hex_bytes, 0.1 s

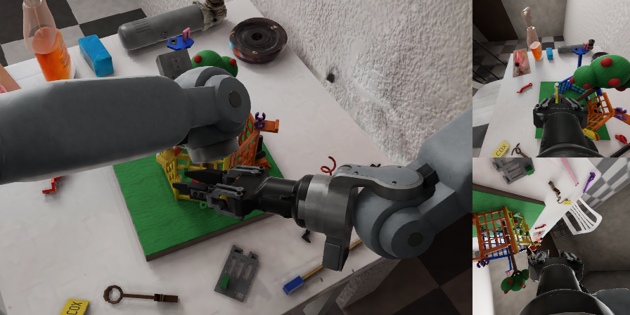R -28 599 379, -88 33 33, -45 -38 -81, 33. L -74 669 523, -24 81 53, 91 0 40, 17. Camera 845, 6 81 58, 100 -8 0

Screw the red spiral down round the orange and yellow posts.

7E77A375C7857FD884AA48038017A7800800800D46
